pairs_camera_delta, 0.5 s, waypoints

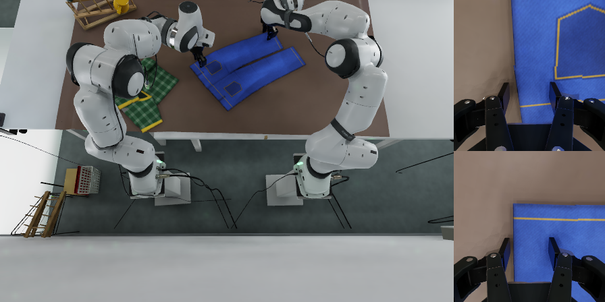R 208 -609 1317, 0 26 97, 40 88 -24, 51. L -141 -452 1275, 1 26 97, 52 82 -22, 50. Camera 1139, 0 -25 -97

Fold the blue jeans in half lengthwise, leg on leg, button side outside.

R: position x=-8 y=-8 z=+5 rotation rx=+1.1 ry=+0.0 rz=-0.1 grip=-51 | L: position x=+2 y=-6 z=+5 rotation rx=+0.7 ry=-1.0 rz=+0.1 grip=-50
